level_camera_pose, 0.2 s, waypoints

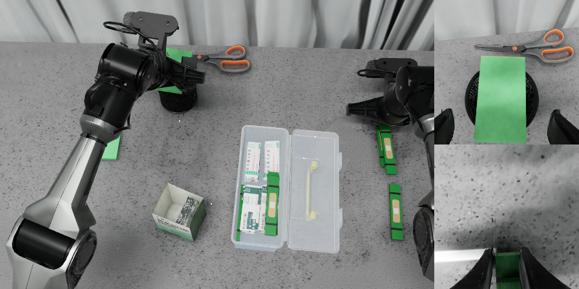R 322 840 478, 4 96 28, 100 -3 -5, 19. L -112 695 515, 12 75 65, 98 0 -19, 75. Camera 859, -2 89 45, 100 2 0
R580710370504596528600497495019 L472674379512575565598500481075

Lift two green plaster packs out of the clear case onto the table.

R579710371502596529600499495003 L472674379512575565598500481074
